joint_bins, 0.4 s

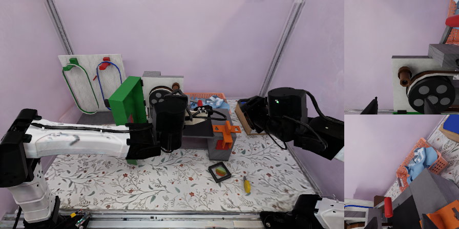R joints 45 55 51 -20 30 71, 285 -244 295, 93 18 -31, -17 -56 -81, 49. L joints -73 104 82 18 -67 86, 280 -11 334, 99 -13 -1, -1 0 -100, 56. Camera -174 6 647, 77 1 -64, 0 -100 -1

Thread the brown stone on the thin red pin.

128 128 128 128 128 128 133 133 133 134 127 129 128 147
